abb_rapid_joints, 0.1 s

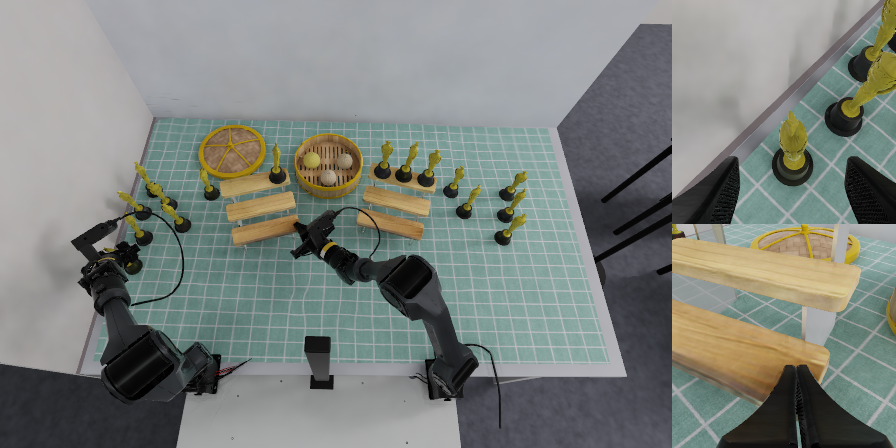R joints 44 123 -59 1 -43 1, 387 81 69, 70 65 -29, 68 -73 -1, 0. L joints 42 74 -41 -1 19 1, 247 540 142, 50 47 -73, 69 -73 0, 63. Camera -89 -18 1022, 46 -1 -89, 2 -100 2
T_ROB_R: MoveAbsJ [43.6,123.2,-58.8,0.7,-42.9,0.6], vmax, fine, tool0;
T_ROB_R: g_MoveTo 0.0;
T_ROB_L: MoveAbsJ [42.4,74.1,-41.1,-0.5,19.0,0.6], vmax, fine, tool0;
T_ROB_L: g_MoveTo 62.5;

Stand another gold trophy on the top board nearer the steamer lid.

T_ROB_R: MoveAbsJ [43.6,124.6,-57.7,0.5,-41.1,0.8], vmax, fine, tool0;
T_ROB_R: g_MoveTo 0.2;
T_ROB_L: MoveAbsJ [42.0,83.0,-40.5,1.5,9.2,-1.6], vmax, fine, tool0;
T_ROB_L: g_MoveTo 58.5;
